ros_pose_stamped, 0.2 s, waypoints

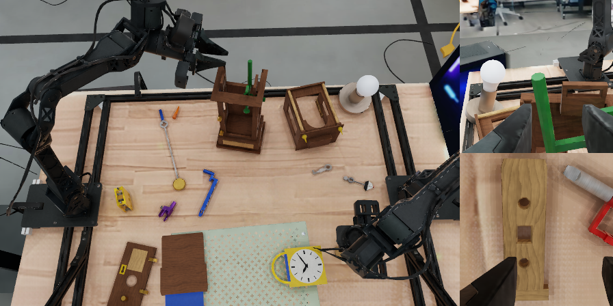R -121 -298 61, 6 3 -100, 100 -5 6, 41. L 254 38 341, -18 -96 -20, -98 18 1, 25. Camera -287 1 1009, 41 3 -91, -1 -100 -4
right_pose: {position: {x: -0.1208, y: -0.2980, z: 0.0609}, orientation: {x: 0.724, y: 0.689, z: 0.030, w: 0.010}}
right_gripper: {position: 0.0414}
left_pose: {position: {x: 0.2542, y: 0.0383, z: 0.3407}, orientation: {x: 0.498, y: -0.595, z: 0.402, w: 0.487}}
left_gripper: {position: 0.0248}

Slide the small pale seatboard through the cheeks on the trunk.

right_pose: {position: {x: -0.1276, y: -0.3018, z: 0.0586}, orientation: {x: 0.727, y: 0.686, z: 0.014, w: 0.009}}
right_gripper: {position: 0.0416}
left_pose: {position: {x: 0.2542, y: 0.0382, z: 0.3406}, orientation: {x: 0.498, y: -0.594, z: 0.401, w: 0.488}}
left_gripper: {position: 0.0251}
